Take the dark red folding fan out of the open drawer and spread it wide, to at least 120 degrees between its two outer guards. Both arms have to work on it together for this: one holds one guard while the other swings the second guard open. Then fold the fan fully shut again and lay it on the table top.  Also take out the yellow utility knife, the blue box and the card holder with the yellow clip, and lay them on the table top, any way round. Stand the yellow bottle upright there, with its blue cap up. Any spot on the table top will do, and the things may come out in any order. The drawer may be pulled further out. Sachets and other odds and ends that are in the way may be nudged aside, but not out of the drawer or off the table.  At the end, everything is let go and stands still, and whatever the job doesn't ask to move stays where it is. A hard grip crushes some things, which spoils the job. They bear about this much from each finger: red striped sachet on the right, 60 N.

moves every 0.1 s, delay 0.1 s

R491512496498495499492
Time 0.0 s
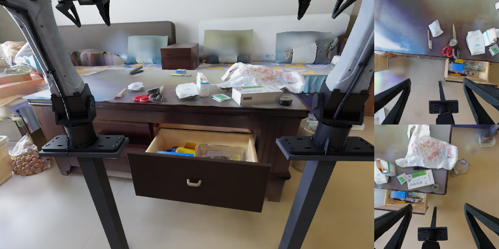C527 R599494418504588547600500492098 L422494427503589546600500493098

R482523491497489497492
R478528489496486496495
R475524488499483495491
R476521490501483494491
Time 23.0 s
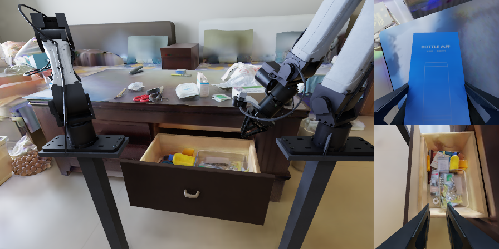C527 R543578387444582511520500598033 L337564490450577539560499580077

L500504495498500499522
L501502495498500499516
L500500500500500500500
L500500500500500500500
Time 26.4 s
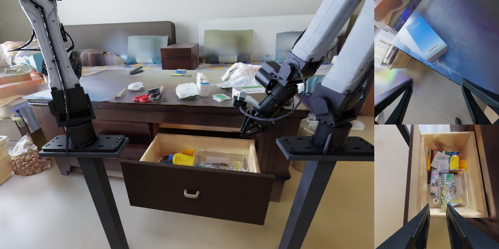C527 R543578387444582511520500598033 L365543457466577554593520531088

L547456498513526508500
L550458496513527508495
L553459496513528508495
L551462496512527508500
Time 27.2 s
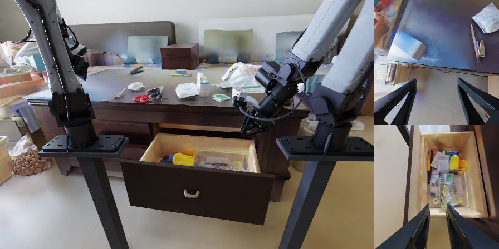C527 R543578387444582511520500598033 L384538446480572566595531495076

L559475488508528506495
L557479487507526504500
L558480485506527504495
L559482483506528504495
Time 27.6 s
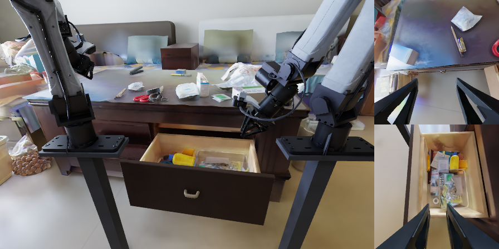C527 R543578387444582511520500598033 L394536442487571570590537479069

L557484483505526503500
L559485482505527503495
L560487481505527504495
L557489481504525503500
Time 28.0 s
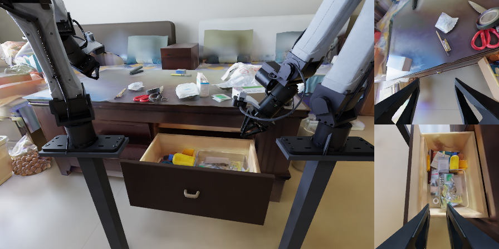C527 R543578387444582511520500598033 L405535437496571570582542462063

L558490479504526503494
L558490479504526503495
L554492479504525502500
L555493478503525502495
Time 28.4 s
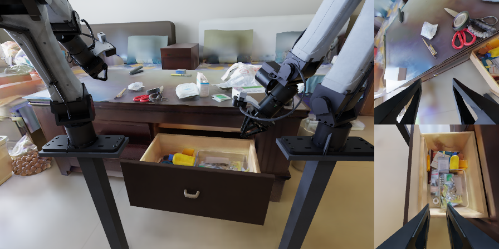C527 R543578387444582511520500598033 L418536432506572569570547446058

L555495476503525502495
L553495477503523501500
L551497476503523502494
L549499475502523503494
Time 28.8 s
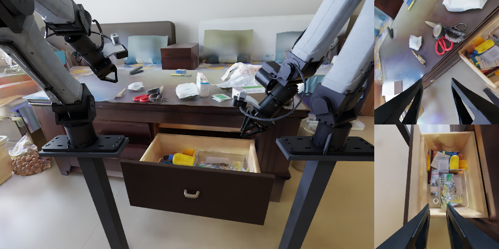C527 R543578387444582511520500598033 L431536427516573567556549433051

L544500477502521503500
L544502476502520504500
L544503475502520504500
L541503477503519503500
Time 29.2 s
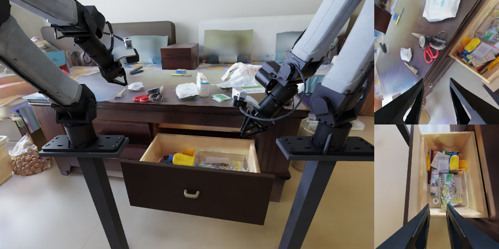C527 R543578387444582511520500598033 L443539422524576561538550422048

L539505477503519503500
L538508477503519503500
L536506480503518502500
L536509482504519501500
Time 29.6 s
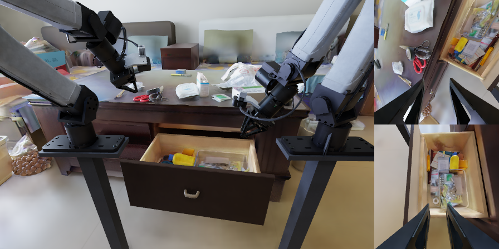C527 R543578387444582511520500598033 L454545415530580553519549415048

L537512486504519501500
L535511488504518500500
L534516491505519500500
L533517495506520499500
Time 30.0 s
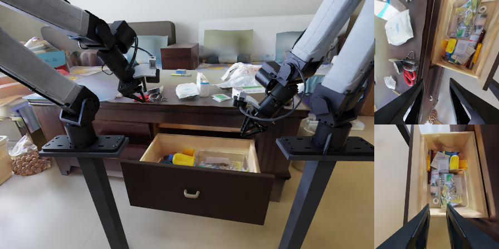C527 R543578387444582511520500598033 L461553411531584544502546411048

L531515496506520498500
L531516498507521497500
L532518500507523497500
L530516499507522496500
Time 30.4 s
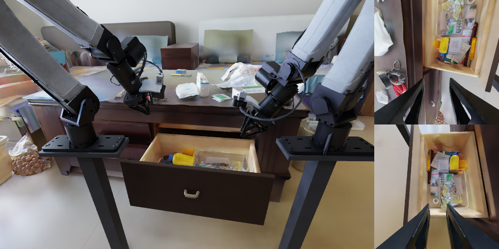C527 R543578387444582511520500598033 L464565409531587537484543411048

L532518499506522495500
L534518500507521493500
L535518499506520492500
L534520500506516490500
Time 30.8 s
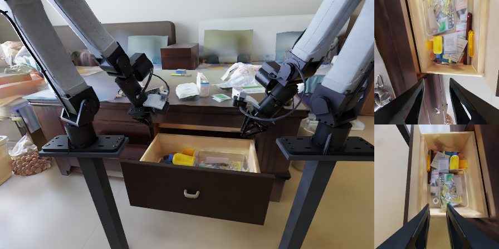C527 R543578387444582511520500598033 L466578408529591531469539414048

L535520503507512488500
L535523504507510487500
L533511505507508486500
L533508510508507485500
